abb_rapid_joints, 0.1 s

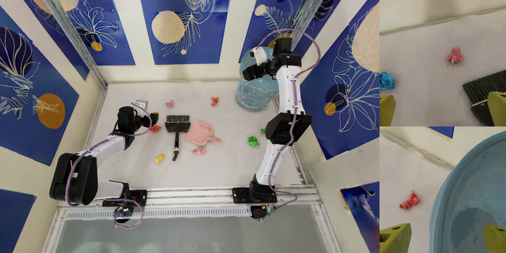R joints -9 122 134 -61 -25 -30, 541 -315 278, 65 32 -69, 50 -87 6, 64. L joints -10 79 36 18 9 4, 401 209 146, 85 -30 -43, -33 -95 1, 84. Camera -108 -5 846, 51 0 -86, -2 -100 -1
T_ROB_R: MoveAbsJ [-8.8,121.6,134.1,-61.3,-24.8,-29.9], vmax, fine, tool0;
T_ROB_R: g_MoveTo 63.6;
T_ROB_L: MoveAbsJ [-9.7,79.2,35.9,18.5,8.7,3.7], vmax, fine, tool0;
T_ROB_L: g_MoveTo 83.5;

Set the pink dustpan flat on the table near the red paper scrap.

T_ROB_R: MoveAbsJ [-9.6,121.6,133.1,-62.1,-25.6,-30.4], vmax, fine, tool0;
T_ROB_R: g_MoveTo 70.3;
T_ROB_L: g_MoveTo 82.3;
